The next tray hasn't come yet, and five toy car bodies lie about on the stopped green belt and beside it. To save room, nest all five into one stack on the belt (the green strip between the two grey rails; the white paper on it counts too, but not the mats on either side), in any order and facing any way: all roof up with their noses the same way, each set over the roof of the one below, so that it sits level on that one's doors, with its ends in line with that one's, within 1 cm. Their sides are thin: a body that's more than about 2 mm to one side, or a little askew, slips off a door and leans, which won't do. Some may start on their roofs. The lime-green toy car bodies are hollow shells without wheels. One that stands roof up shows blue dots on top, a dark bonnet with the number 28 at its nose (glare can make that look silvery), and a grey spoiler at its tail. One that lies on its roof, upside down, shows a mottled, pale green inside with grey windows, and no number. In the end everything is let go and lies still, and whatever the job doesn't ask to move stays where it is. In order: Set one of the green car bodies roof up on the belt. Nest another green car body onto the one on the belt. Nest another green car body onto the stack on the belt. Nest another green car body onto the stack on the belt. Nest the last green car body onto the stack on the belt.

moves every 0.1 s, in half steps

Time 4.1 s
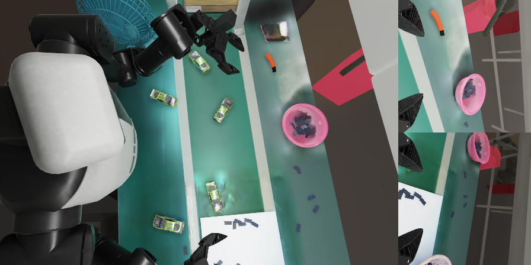C577 R529678194579556525531497405093e410673201 L546683360578559480477499403092e432676347

L505500493500504502482
L513500485501510506482
L525502469505520512485
L534502460508528515493
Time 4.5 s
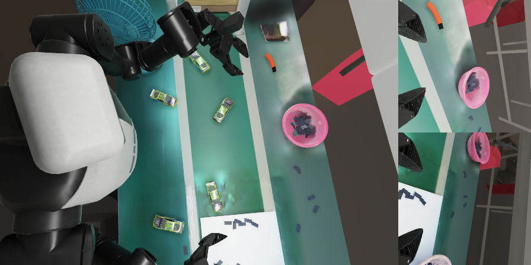C577 R529678194579556525531497405093e410673201 L549684355572564474467498406075e437673354

L538502456508532517500
L536504458510532517500
L530508461512534517500
L529510463512534517500
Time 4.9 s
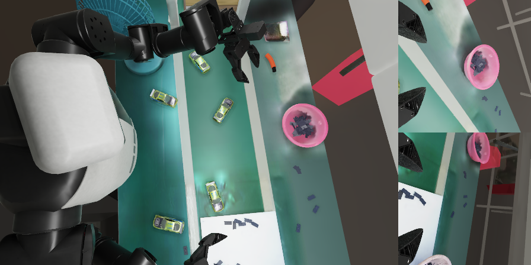C577 R529678194579556525531497405093e410673201 L555685346555574462445498416075e450664366

L525510467514532517500e563458524
L521510468513532515500e560460514
L519514466515532515500
L515516472515532515500
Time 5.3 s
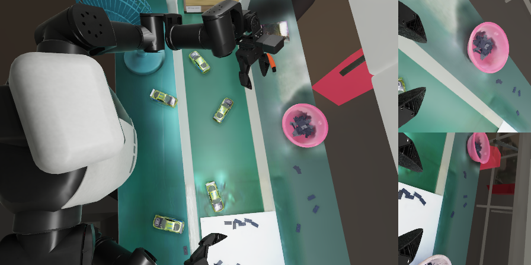C577 R529678194579556525531497405093e410673201 L559688339537583459427499432075e461655369

L511516473515532513500
L508518477517532512500
L504520478517532510500
L500522480517532510500
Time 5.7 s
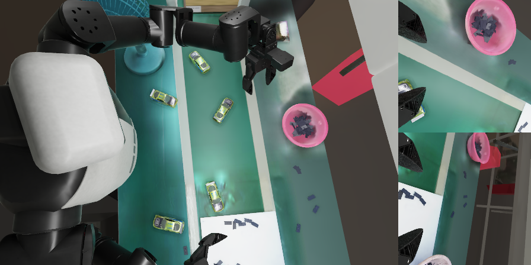C577 R529678194579556525531497405093e410673201 L560692333521590462413499451075e470648370

L496524482519532510500e531460509
L494524484519532508500e529460509
L491526493521532506500
L487528489521532506500
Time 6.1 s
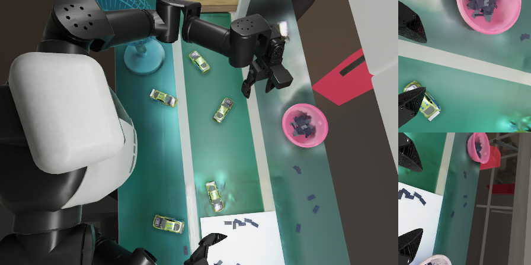C577 R529678194579556525531497405093e410673201 L559697330507595471404499473075e475642370

L483530490520532504500
L481530488520532504500
L477534492520532502500e509478507
L475534494520532500500e507478511
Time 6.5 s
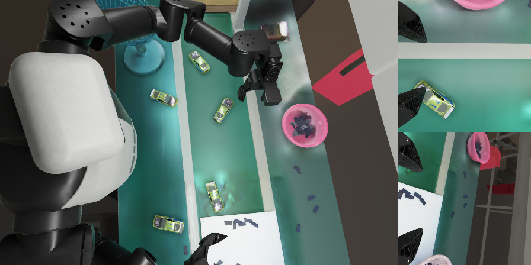C577 R529678194579556525531497405093e410673201 L555703328500599484400500496075e477640370

L470534503522532500500
L468536499520534500500
L462538502520534498500
L460540504520532496500
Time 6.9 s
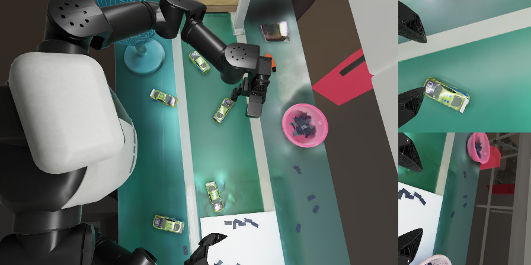C577 R529678194579556525531497405093e410673201 L548710328500600499402500520075e476639372

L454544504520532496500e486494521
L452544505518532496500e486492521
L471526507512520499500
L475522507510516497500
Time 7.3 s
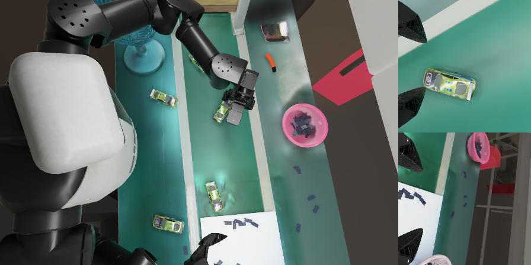C577 R529678194579556525531497405093e410673201 L541717329504599510407500537075e473638375

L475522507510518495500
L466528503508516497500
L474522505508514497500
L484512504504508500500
